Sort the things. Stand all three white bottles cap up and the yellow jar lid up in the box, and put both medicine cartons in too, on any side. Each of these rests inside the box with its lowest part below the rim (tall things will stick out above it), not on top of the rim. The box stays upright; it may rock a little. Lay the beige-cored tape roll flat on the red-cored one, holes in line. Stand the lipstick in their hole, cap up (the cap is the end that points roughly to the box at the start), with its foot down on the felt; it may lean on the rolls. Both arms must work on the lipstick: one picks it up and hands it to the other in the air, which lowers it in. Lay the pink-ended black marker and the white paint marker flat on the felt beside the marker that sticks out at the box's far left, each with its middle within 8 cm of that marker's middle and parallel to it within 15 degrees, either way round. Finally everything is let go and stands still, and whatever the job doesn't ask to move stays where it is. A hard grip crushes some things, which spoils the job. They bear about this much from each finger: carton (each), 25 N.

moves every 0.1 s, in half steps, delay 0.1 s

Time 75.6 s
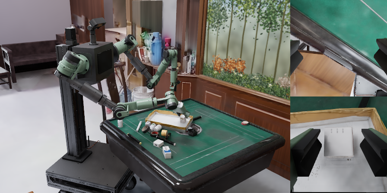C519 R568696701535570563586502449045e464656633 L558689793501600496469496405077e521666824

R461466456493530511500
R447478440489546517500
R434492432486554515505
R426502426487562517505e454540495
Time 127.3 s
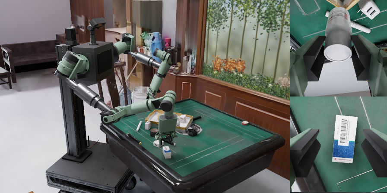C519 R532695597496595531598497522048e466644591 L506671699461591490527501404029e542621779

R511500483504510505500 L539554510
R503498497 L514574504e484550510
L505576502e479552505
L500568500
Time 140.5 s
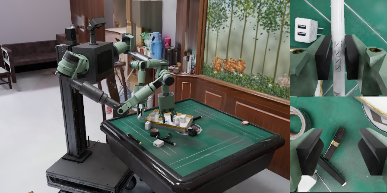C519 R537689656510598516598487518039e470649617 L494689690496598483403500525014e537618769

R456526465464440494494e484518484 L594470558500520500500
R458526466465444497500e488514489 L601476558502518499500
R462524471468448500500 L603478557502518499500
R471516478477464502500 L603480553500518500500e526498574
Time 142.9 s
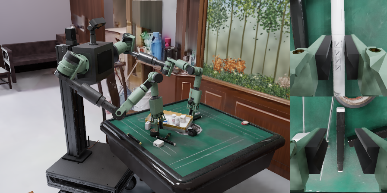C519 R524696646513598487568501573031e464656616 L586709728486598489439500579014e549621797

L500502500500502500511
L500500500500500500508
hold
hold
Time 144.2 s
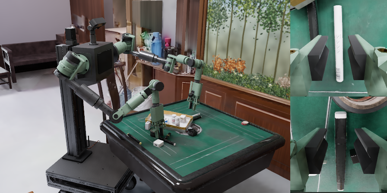C519 R525708645512599489568500573031e460661616 L587693729486598489440500580023e552613799

R502510499 L502450499
R502506499500500500478 L500476500
R500502500500500500478 L500494500
R500500500500500500488
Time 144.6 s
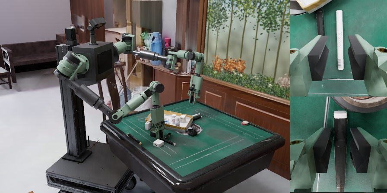C519 R526710645512599489569500573018e459661615 L587683728486598488440501580023e553608799

R500500500500500500495
R500500500500500500495
R500500500500500500495
R500494500500500500504
R500486500
R500468500
R500454500e514488510
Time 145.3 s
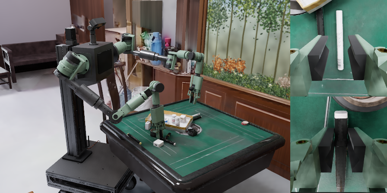C519 R525709645512599488569501573015e459661616 L587683728486598488440501580023e553608799

R500458500e513488512
R501466502
R503482501
R502496499
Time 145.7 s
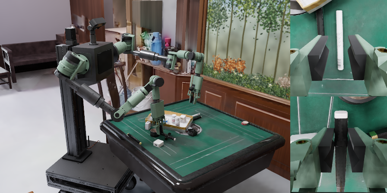C519 R526701644512599488569500573015e462658617 L587683728486598488440501580023e553608799

hold
hold
R501490502499500498500 L494494489497492503500
R499482504 L488488477494484508500
R506466517502500487500 L474480456491472516500
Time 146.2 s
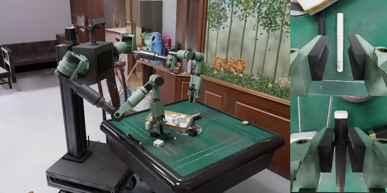C519 R526699645512599488568500573015e462658617 L586683727484598487436500577023e553608799

R514450529504500475500 L464472440486460522500
R525442546506500462500 L456464429486454526507
R532438561506502451500 L451462422486450532507
R537440570507500447500 L450464418485450537509
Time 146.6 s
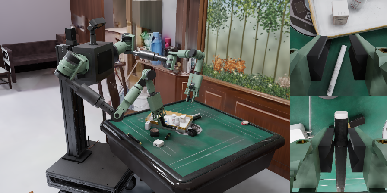C519 R530688652534593491567482572015e461660619 L578676714474592471415493552026e553609798

R538442573507498447500 L451464420488452538506
R534448568509498452500 L449464420490454539507
R533454563508500455500 L450466418489456542505e487538488
R522470545506500468500 L448470418491458546500e483542481
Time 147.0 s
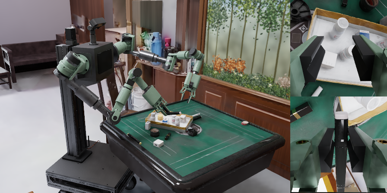C519 R538676667567574496555454570015e454666622 L567668696463579451407468519033e552614797

R512482530504498480500 L446472419494460549500
R508490512501500491500 L453478425495466546500
R501498504 L457484430496472542500
L468492450498480530500
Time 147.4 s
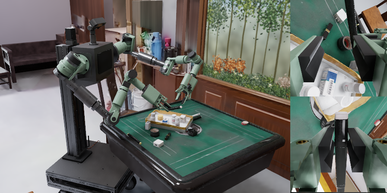C519 R541672673576564498547446569015e450669623 L557662679455561435422437495034e548621794

L478498467498488520500
L488500485499494509500
Re505496490
Re505496490
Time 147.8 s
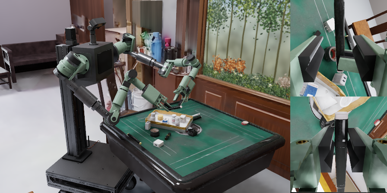C519 R541672673577564498548446569015e451669623 L552661673453555431431428490034e546625792

hold
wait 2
L492508490
L485516480
L477524470
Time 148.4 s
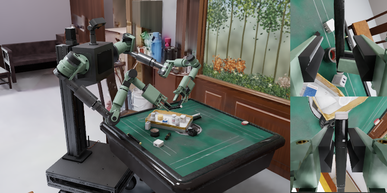C519 R541671673577564498547445569015e451668622 L551662671453554430431428490034e546626791

L472530461
L479522471
L486514484
L493506492500500500474
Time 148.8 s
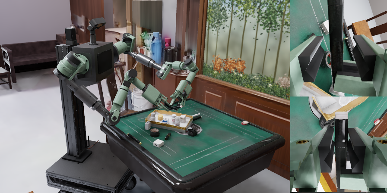C519 R541671673577564498547445569015e451668622 L546667665453554431432428490034e543628787

L499502498500500500474
L500500500500500500483
L500500500500500500495
L500500500500500500495
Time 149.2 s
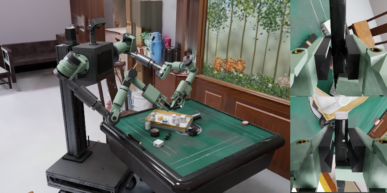C519 R541671673577564498548445569015e451668622 L546668664453554431432428490015e543628786

L500500500500500500495
L500500500500500500504
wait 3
R500500500500500500519
R500500500500500500519
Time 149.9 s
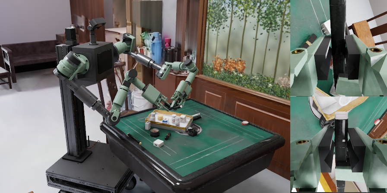C519 R541671673577564498548445569017e451668622 L546668664453554431432428490015e543628786

R500500500500500500514
hold
R494494500 L516502503508494504500
R485488501 L531502504515486505500
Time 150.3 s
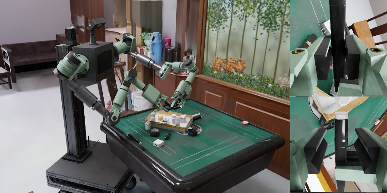C519 R541671673577564498548446569032e452668622 L547668665453555431432427488015e543627786

R476484498503502501500 L558502516529472509500
R468482494506504504500 L578504530538462512500
R475494483515514514500e516488509 L587502544540456511500
R483510474522522522500e517486513 L589504554540452511500
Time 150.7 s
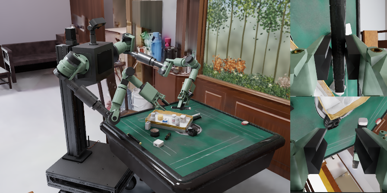C519 R536669671574567498552445565032e452668624 L560669669464567435446428456015e546620786

R494528466527530529500 L587506561539450510500
R501542460531538536500 L586506563537448510500
R502544457530542538500 L583506567532446508500e510478511
R504544458528544537500 L581508567532444506500e508484512
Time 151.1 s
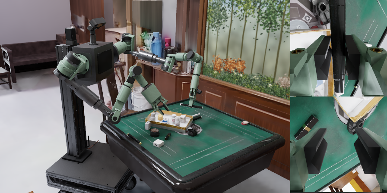C519 R534675663556583497578449536032e456665628 L579670682482582446479443420015e550612789

R504546458525546536500e529472503 L578510570529442503500
R504546456521548537500e534468494 L574510574528440501500
R504544456517548536500 L572514579525440498500
R504542456515548537500 L568516578520438497500
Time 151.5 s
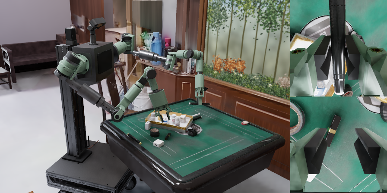C519 R535686654529596498596471496032e462659630 L595673698501592461522462410015e552609793

R505538460510544535500 L551530573516446497500
R505534465507542532500 L534544568515454495500
R503524473503530522500 L518562545509470497500e493544515
R503516484503518514500 L506576523503486497500e488556508
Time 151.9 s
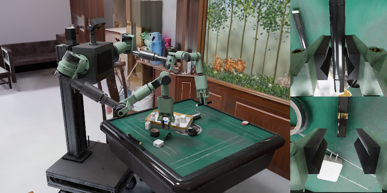C519 R535694646504600500593496464032e468651631 L606680712516596475555471422015e552611798

R502506493500508506500 L500584511502494499500
L497588503
L498580501
L498572501
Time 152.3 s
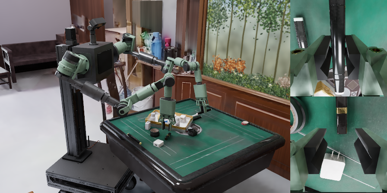C519 R535696644499600500591501458032e470649631 L606698715517596478559472424015e550621799

L498552501
Re500500489 L497538499
Re500500489 L499522498
L500510500
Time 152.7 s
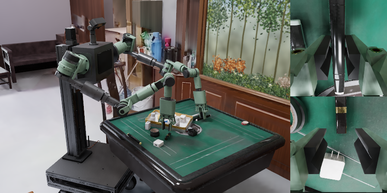C519 R535696644499600500591500458032e470649630 L606708715517596478559472424015e548625798

L500504500500500500514
L500502500500500500510
L500500500500500500507
hold
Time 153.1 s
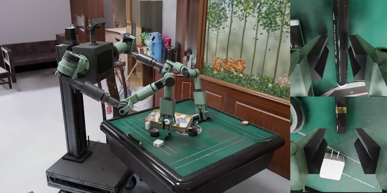C519 R535696644499600500591500458032e471649630 L606709715517596478559472424024e547626797

hold
hold
hold
hold
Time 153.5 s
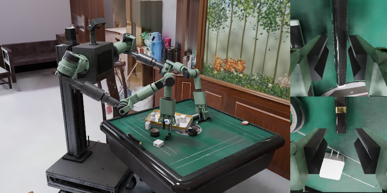C519 R535696644499600500591500458032e471649630 L606709715517596478559472424024e547626797

hold
hold
hold
hold
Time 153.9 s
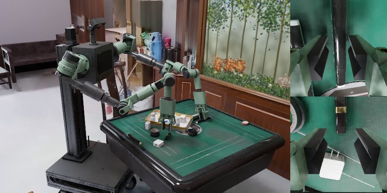C519 R535696644499600500591500458032e470649630 L606709715517596478559472424024e548626797

R500516500 L498490501
R502532499502498499500 L499478503
R500550500 L497450503
R500562500 L497426503
R498550501 L501412502
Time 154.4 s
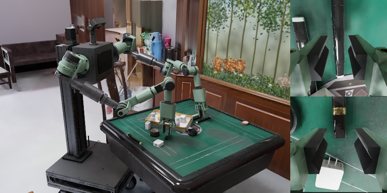C519 R536703644500600500591500458032e468652629 L605702715517596478558472424024e549623799

R498534501 L501408504
R500522500 L501428502
R502512499 L500452500
R500506500500498500478 L500478500
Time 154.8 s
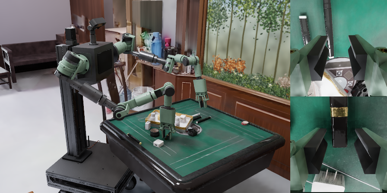C519 R536710644500600500591500458032e466654629 L605685715517596478558472424024e552616800

R500502500500498500478 L500496500e497506497
R500502500500500500487 Le497508497
R500500500500500500494
R500500500500500500494
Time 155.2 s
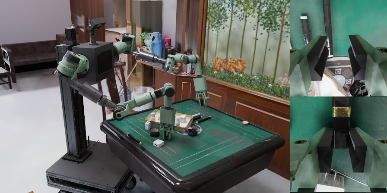C519 R536711643500600500591500459017e466654629 L605683716518596477559471424024e552615800

R500500500500500500494
R500494500500500500504
R500488500
R500468500
R500452500
R502458499
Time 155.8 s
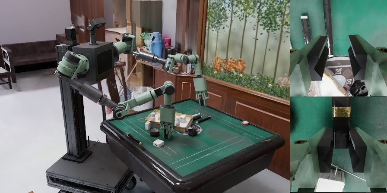C519 R536707644500600500591500459017e467653629 L605683716518596477559471424024e552615800

R500466500
R500482500e507492489
R500494500e503498490
R500498500
